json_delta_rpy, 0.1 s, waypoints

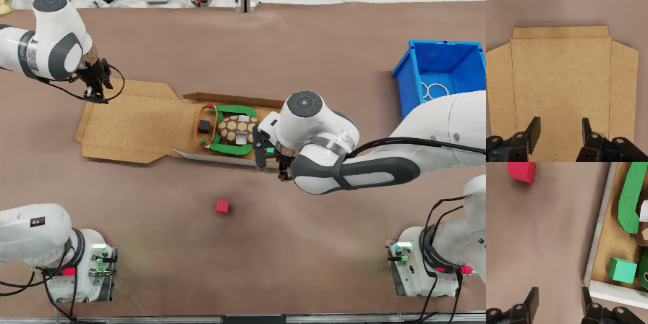R 232 -95 128, -4 3 -100, 99 11 -3, 50. L 472 455 166, 1 2 -100, 99 -11 1, 49. Camera -96 21 1036, 36 0 -93, -1 -100 0

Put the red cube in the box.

{"right": {"position": {"x": -14.7, "y": 42.5, "z": -3.9}, "rotation": {"roll": -1.1, "pitch": -1.8, "yaw": -21.9}, "grip": 0.56}, "left": {"position": {"x": -9.9, "y": -1.9, "z": 5.0}, "rotation": {"roll": -1.4, "pitch": 0.5, "yaw": -1.1}}}
